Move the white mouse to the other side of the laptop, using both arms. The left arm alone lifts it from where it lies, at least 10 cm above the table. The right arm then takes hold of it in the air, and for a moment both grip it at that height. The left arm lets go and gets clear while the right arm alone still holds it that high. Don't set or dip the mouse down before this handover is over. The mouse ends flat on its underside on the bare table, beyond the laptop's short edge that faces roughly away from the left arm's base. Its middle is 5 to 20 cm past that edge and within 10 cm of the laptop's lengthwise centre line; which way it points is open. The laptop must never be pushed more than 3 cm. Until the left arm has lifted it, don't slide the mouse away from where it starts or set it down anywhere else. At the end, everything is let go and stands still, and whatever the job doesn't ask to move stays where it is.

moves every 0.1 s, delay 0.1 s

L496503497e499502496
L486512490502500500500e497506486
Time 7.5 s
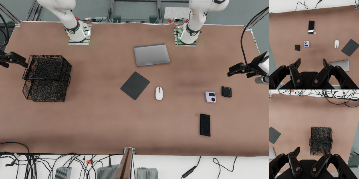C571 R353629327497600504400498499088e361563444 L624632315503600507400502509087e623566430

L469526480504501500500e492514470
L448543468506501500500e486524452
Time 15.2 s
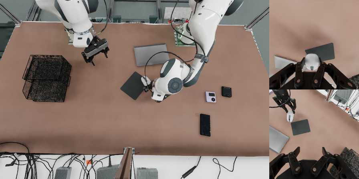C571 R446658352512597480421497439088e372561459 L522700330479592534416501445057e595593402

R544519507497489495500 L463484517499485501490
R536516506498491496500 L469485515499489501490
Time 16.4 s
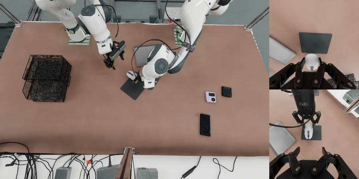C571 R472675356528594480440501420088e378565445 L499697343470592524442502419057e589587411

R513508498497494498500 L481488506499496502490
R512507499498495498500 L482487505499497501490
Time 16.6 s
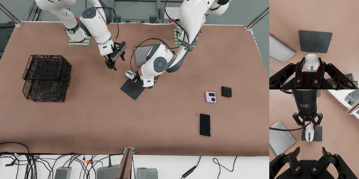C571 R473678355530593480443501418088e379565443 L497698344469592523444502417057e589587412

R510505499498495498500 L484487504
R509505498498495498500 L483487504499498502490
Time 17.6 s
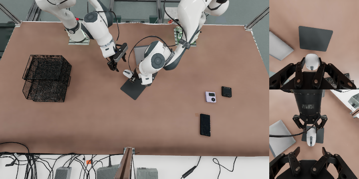C571 R476681355532593480447500415088e380566440 L493696346467592521448501414056e588586414

R504498497 L495496499
R503499497 L497499498
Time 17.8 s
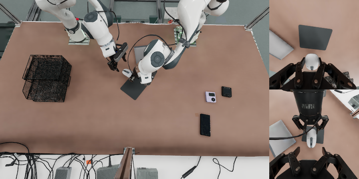C571 R476680355533592480448500415088e380567440 L492694346467592520448500415056e588585414

R502500498 L499501498
L499502497
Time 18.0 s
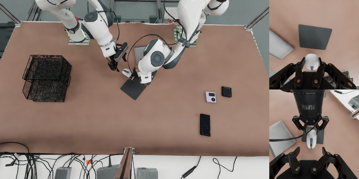C571 R477680355533592480448500415088e380567439 L492694346467592520448500415056e588585415

L499502497
L499502498
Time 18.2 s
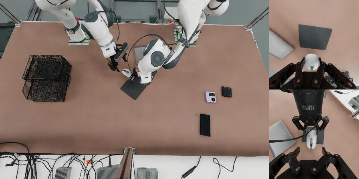C571 R477680355533592480448500415088e380567439 L492694346466592520448500415056e588585415

L499502498
L499502498
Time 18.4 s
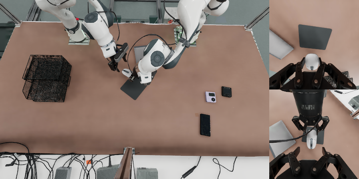C571 R477680355533592480448500415088e380567439 L492694346466592520448500415056e588585415

L499502498
L499503498
L500503499
L500502499
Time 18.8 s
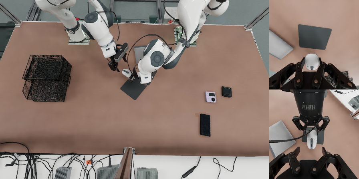C571 R477680355533592480448500415088e380567439 L491694346466592520448500414056e588586414

hold
hold
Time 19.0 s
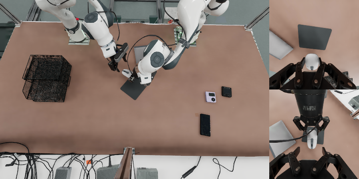C571 R477680355533592480448500415088e380567439 L491694346466592520448500414056e588586414

hold
hold
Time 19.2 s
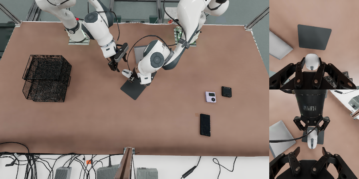C571 R477680355533592480448500415088e380567439 L491695345466592520448500414056e588586414

hold
hold
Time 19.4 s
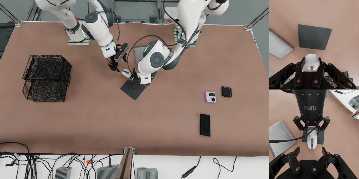C571 R477680355533592480448500415088e380567439 L491694346466592520448500414056e588586414

hold
R503509497
R507519495
R507519495
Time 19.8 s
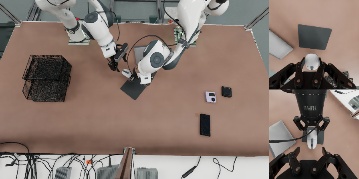C571 R477681355533592480448500414088e380567439 L491694346466592521448500415056e588586414

R509524494
R510524493
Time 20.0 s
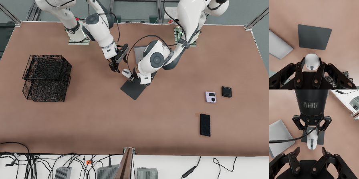C571 R478684354533592480450499414088e381568436 L491694346466592521448500415056e588586414

R510522492500503499500
R510519493500503499500
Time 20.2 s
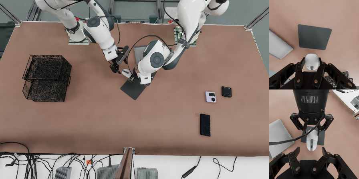C571 R478687354533592480450499414088e382569434 L491694346466592521448500415056e588586414

R509516495
R508514496
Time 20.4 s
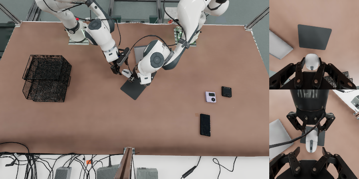C571 R480690353534592480449500414088e383571431 L491694346466592521448500415056e588586414

R507512496
R506511496
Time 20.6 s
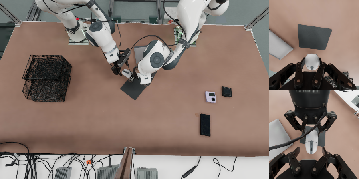C571 R480691353534592480449500414088e383571430 L491694346466592521448500415056e588586414

R505510496
R505510496
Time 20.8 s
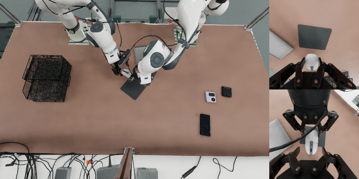C571 R481692352534592480449500414088e384572429 L491694346466592521448500415056e588586414

R505510496
R505508497
